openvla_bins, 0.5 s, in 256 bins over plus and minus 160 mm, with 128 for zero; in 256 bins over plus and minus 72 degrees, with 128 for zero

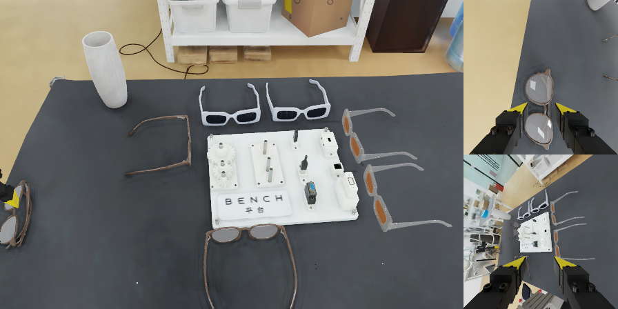R 384 -38 587, -61 31 73, 78 40 48, 43. L -449 100 756, 29 51 81, 94 -32 -13, 43. Camera 685, 0 -65 -76

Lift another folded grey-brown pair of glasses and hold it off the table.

128 128 128 128 128 128 131 132 135 139 128 129 128 0
